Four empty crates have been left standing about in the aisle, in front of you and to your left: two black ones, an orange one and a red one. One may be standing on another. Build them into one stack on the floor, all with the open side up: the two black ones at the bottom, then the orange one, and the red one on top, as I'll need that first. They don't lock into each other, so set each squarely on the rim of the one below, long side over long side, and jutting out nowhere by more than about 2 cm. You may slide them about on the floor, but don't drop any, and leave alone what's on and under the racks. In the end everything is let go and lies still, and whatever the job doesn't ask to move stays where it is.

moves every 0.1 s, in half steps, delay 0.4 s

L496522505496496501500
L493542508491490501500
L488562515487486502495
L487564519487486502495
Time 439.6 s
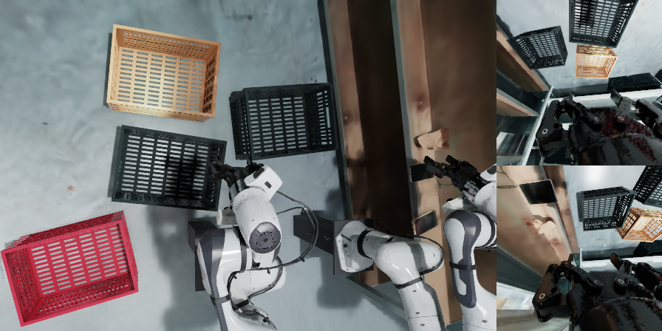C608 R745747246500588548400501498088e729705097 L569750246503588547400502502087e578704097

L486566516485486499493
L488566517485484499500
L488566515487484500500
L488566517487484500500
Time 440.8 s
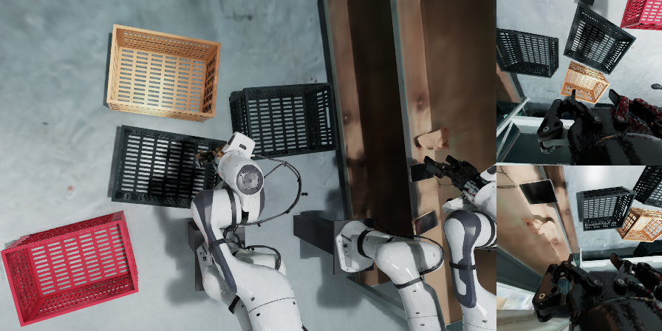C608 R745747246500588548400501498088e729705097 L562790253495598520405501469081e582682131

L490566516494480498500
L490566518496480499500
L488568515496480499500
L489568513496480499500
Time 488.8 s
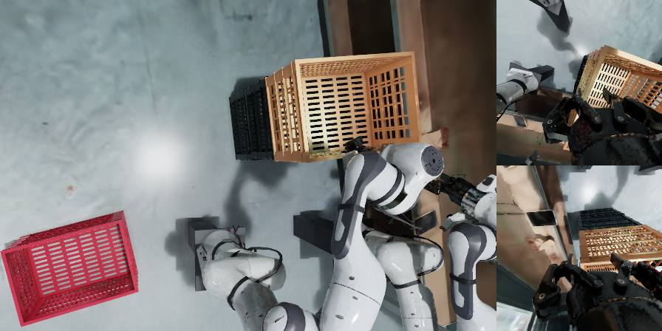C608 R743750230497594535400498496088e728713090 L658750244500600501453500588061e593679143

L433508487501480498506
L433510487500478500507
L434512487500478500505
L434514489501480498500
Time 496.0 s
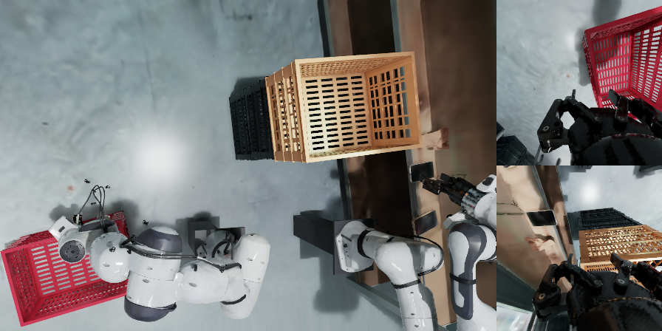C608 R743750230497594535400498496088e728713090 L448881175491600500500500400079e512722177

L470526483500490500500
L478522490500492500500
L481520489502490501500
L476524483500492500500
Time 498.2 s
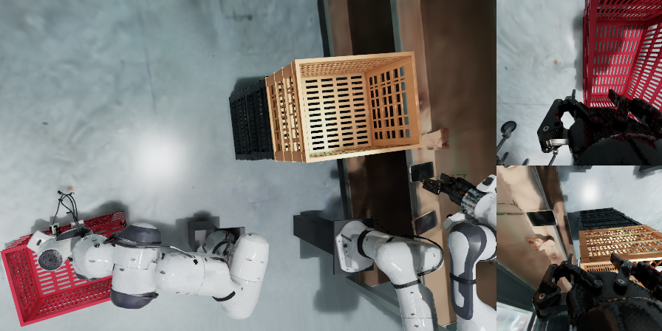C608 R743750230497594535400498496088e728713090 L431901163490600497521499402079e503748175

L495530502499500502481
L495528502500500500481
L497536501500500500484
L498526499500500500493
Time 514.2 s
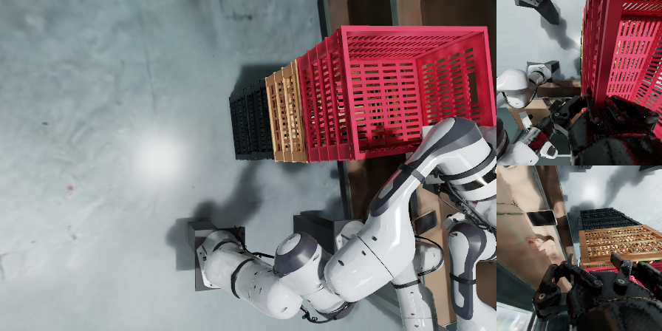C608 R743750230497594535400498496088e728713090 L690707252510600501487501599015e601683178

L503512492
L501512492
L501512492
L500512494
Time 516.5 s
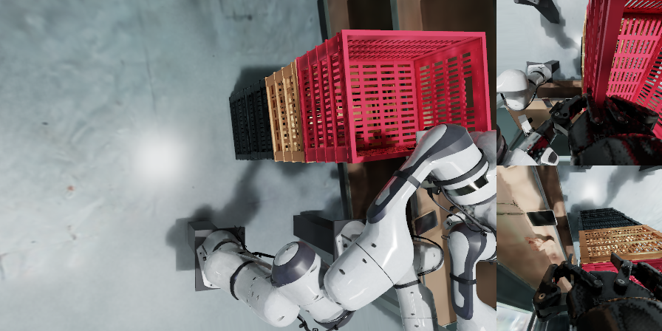C608 R743750230497594535400498496088e728713090 L690711250510599501487500599014e599681174

L502474501503500499513
L497450497503500497510
L494440494503500497505
L484434486504500495515
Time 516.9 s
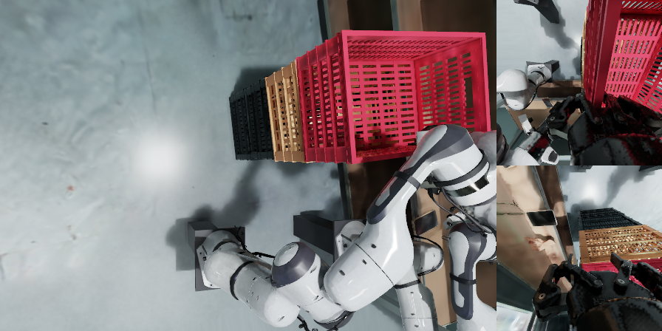C608 R743750230497594535400498496088e728713090 L690710250511599501486500599048e599681174

L476434479504500495510
L473454475504500495517
L474474478503502497509
L483492483503502499507
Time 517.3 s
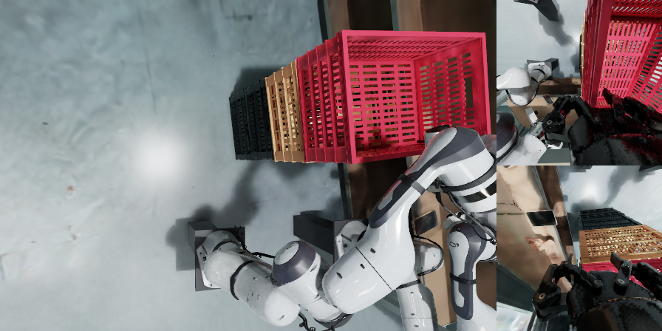C608 R743750230497594535400498496088e728713090 L688698249514599504486498599058e599681173

L489494490
L488496492501500496504
L488500492
L488500492501500498505
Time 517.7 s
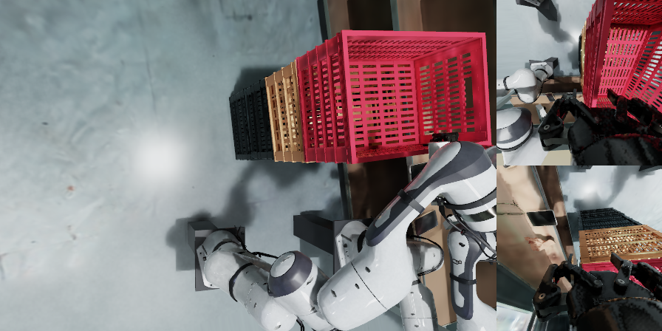C608 R743750230497594535400498496088e728713090 L683691244516598507487495599075e596680169

L491500490
L490500492503500499500
L490500492
L496500494
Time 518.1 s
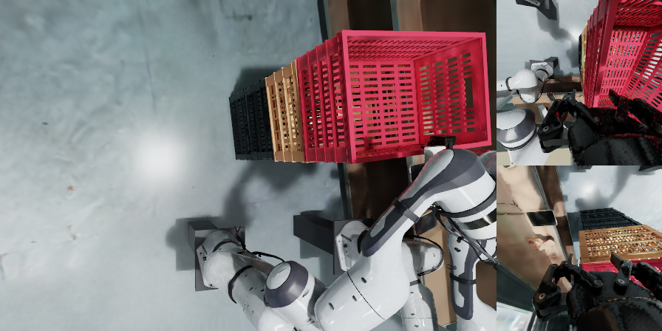C608 R743750230497594535400498496088e728713090 L681690242518598507487495599079e594679164

hold
L501502503
hold
hold
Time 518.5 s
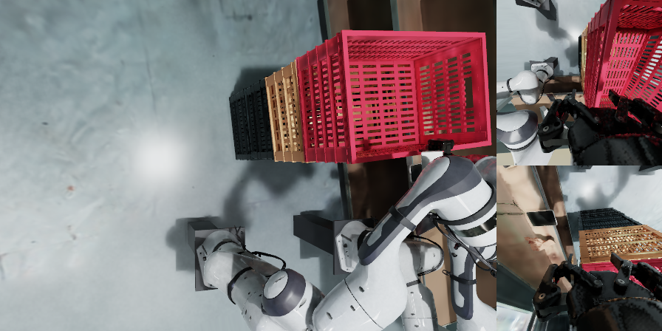C608 R743750230497594535400498496088e728713090 L679689240518598509487494599080e593678161

hold
hold
hold
hold
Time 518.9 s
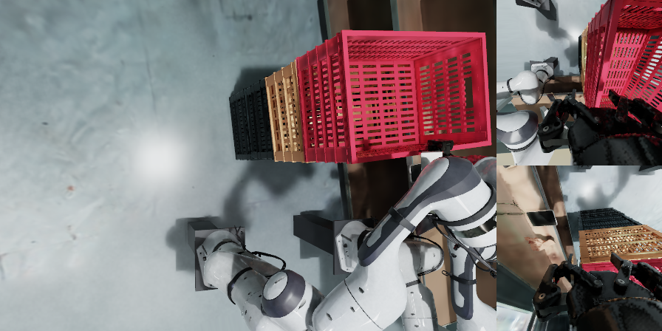C608 R743750230497594535400498496088e728713090 L679689240518598508487494599080e592678161

hold
hold
hold
hold
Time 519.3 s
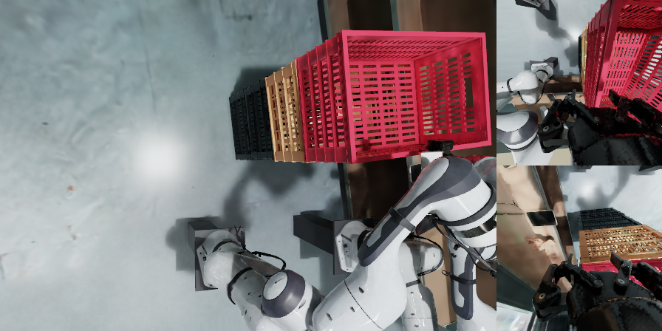C608 R743750230497594535400498496088e728713090 L679689240518598508487494599080e592678161

hold
hold
hold
hold
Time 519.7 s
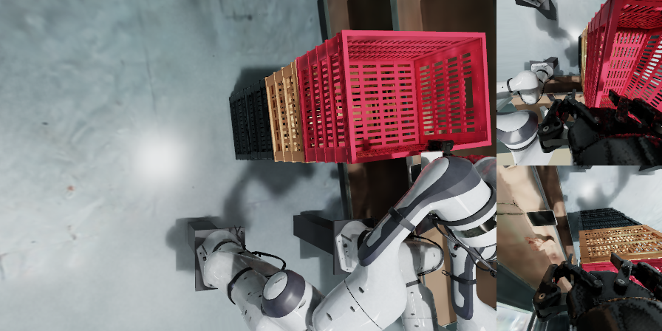C608 R743750230497594535400498496088e728713090 L679689240518598508487494599080e592678161

done
